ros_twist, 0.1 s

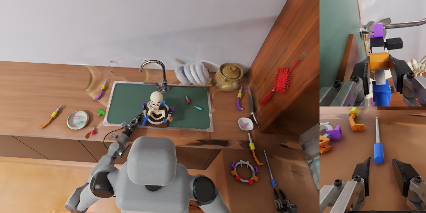R 74 -723 23, 95 3 -30, 3 -100 0, 32. L 514 137 62, 88 -48 0, 0 0 100, 24. Camera -163 -35 1227, 55 3 -84, 6 -100 0

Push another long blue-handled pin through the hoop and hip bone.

right_twist: {linear: {x: 0.092, y: 0.000, z: -0.041}, angular: {x: 0.00, y: 0.00, z: 0.00}}
right_gripper: {position: 0.032}
left_twist: {linear: {x: 0.000, y: 0.000, z: 0.000}, angular: {x: 0.00, y: 0.00, z: 0.00}}
left_gripper: {position: 0.013}
